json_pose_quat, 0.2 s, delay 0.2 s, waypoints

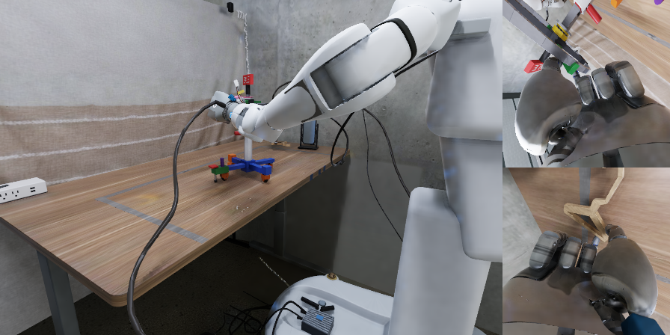R 686 -486 42, -16 -21 -97, -80 60 0, 20, tips -47 -147 232, -45 -174 232, -20 -142 134, 1 -143 131, 21 -149 123. L 538 113 291, 19 -95 -24, 98 20 -2, 21, tips -64 150 218, -63 179 218, -32 149 122, -11 151 120, 9 157 112. Camera -16 916 329, 50 -82 -27, -85 -52 0
{"right": {"position": [0.686, -0.486, 0.042], "rotation": [0.116, 0.442, -0.888, 0.058], "gripper": 0.020, "thumb": [-0.047, -0.147, 0.232], "index": [-0.045, -0.174, 0.232], "middle": [-0.020, -0.142, 0.134], "ring": [0.001, -0.143, 0.131], "little": [0.021, -0.149, 0.123]}, "left": {"position": [0.538, 0.113, 0.291], "rotation": [0.475, 0.493, 0.612, -0.396], "gripper": 0.021, "thumb": [-0.064, 0.150, 0.218], "index": [-0.063, 0.179, 0.218], "middle": [-0.032, 0.149, 0.122], "ring": [-0.011, 0.151, 0.120], "little": [0.009, 0.157, 0.112]}}

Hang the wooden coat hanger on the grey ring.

{"right": {"position": [0.685, -0.460, 0.062], "rotation": [0.096, 0.390, -0.916, -0.017], "gripper": 0.000}, "left": {"position": [0.533, 0.125, 0.296], "rotation": [0.476, 0.493, 0.611, -0.396], "gripper": 0.023}}
